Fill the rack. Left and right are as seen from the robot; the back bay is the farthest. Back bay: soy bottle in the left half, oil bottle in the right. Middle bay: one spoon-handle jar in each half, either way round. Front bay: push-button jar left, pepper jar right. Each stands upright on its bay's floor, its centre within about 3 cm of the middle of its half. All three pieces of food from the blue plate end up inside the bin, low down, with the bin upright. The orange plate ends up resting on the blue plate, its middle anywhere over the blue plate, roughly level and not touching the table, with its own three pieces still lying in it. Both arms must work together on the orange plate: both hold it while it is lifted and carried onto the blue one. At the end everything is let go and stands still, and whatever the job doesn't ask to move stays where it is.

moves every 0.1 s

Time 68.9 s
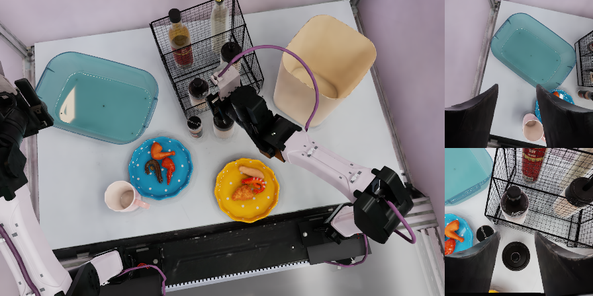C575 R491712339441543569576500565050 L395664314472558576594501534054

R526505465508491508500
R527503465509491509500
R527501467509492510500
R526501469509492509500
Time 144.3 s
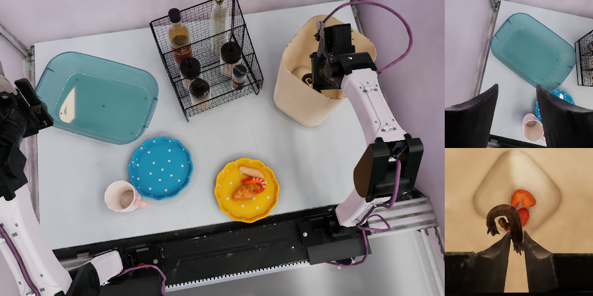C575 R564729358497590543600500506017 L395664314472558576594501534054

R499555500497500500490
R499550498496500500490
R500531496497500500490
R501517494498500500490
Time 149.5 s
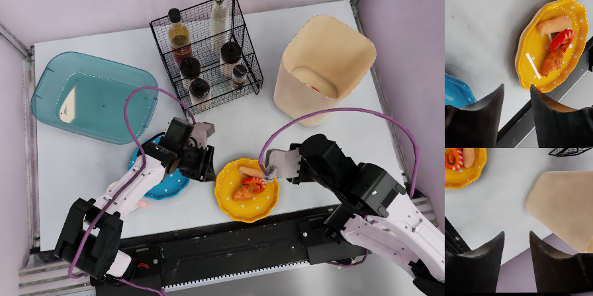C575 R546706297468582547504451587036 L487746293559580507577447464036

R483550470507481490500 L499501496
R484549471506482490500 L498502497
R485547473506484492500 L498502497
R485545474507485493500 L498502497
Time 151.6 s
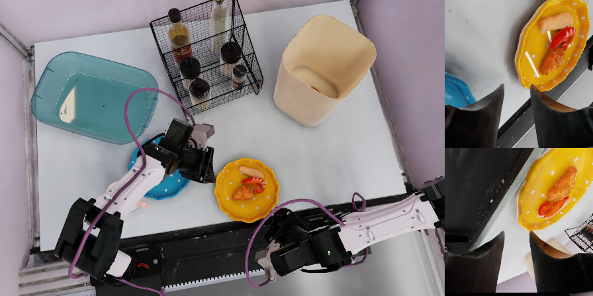C575 R536747264460586533434448554036 L487747292559581506577447465036

hold
hold
hold
hold
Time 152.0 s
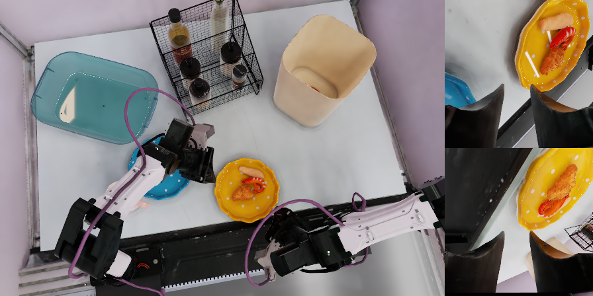C575 R536747264460585534434448554036 L487747292559581506577447465036

hold
hold
hold
R494508502500498501500 L507506504502499500500
R487515505501497502500 L514513506503498500500
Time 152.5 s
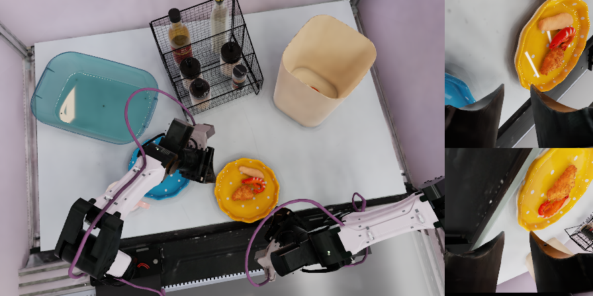C575 R535748264459585534435447554036 L488747292559581506577447465036

R486519506501497502500 L517516507503499500500
R485517505500497502500 L516520506
R485513503499497502500 L511520506
R486512501498497501500 L508517507
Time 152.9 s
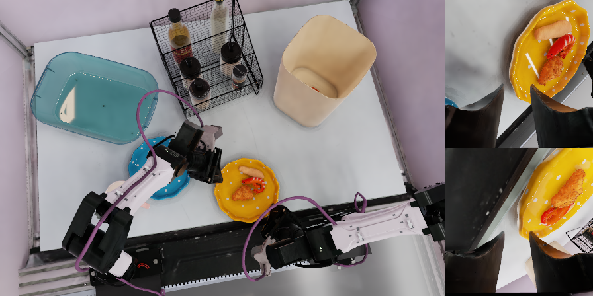C575 R533753267459584536435446553036 L492751292559581507577447464036

R488510500498497501495 L507515506501499500495
R490511500498497500495 L506515506501499500495
R493508499498498500488 L503513503500499500488
R494504499498499500492 L501512500500500501491
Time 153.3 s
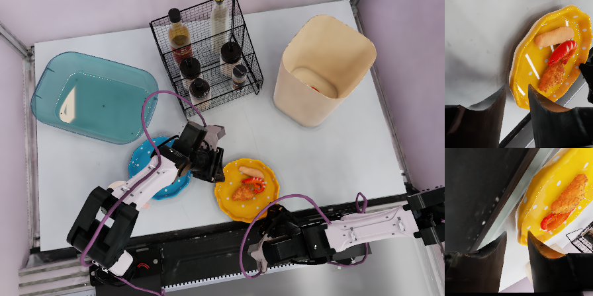C575 R532756268459584536436445553026 L494753293559580507577447464026

R495502498498498500494 L499509500500500501494
R496501498 L499508500
R497501498 L499508500
R498502498498498499500 L498508500
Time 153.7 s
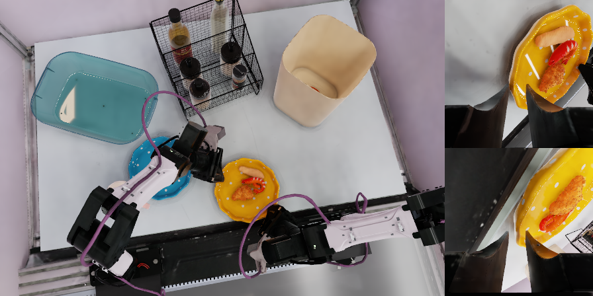C575 R531756268458583536436445553023 L494753293559580507577447464023

R498502498498498499500 L498508500
R498502498498498499500 L498507500
R499502497 L499505501
R499501497 L500502501
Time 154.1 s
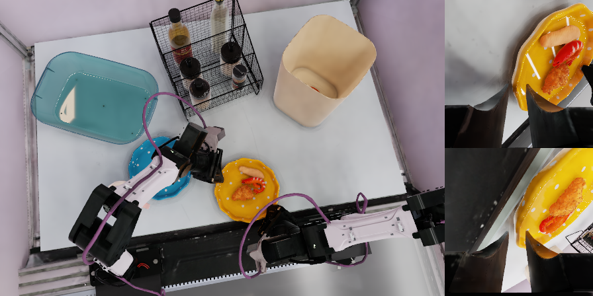C575 R531756268458584535435445553023 L494755293558581507577447465023

R500501498
hold
hold
hold
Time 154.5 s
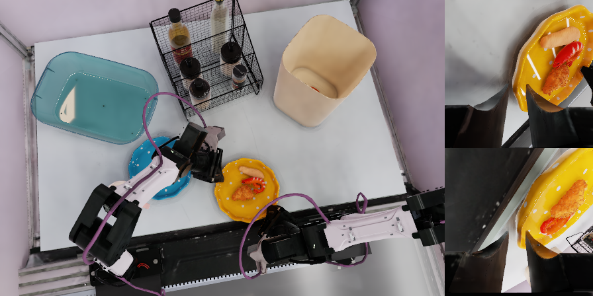C575 R531756268458584534434446553023 L494755293559581508577447464023

hold
R500499500500501500477 L500500500500500500477
R500499500500501500477 L500499500500500500477
R500499500500500500486 L500500500500500500486
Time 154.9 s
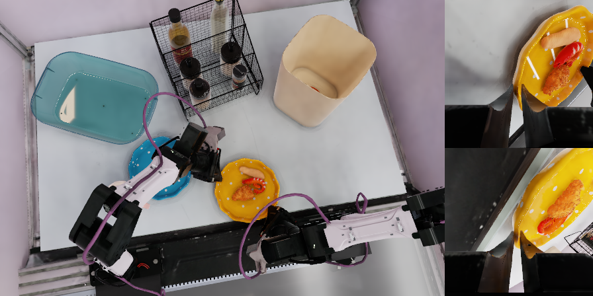C575 R530756268457584535435445552007 L494755293559581508577447465009

R502501499499500499494 L499500500500500500491
R502501499499501499494 L499499500500500500491
R502501499499501499493 L499500500500500500491
R505489500499500496493 L498486498498500501491
R509476501500499494493 L497472496497499502491
R506463501500496495493 L494459496497499502491
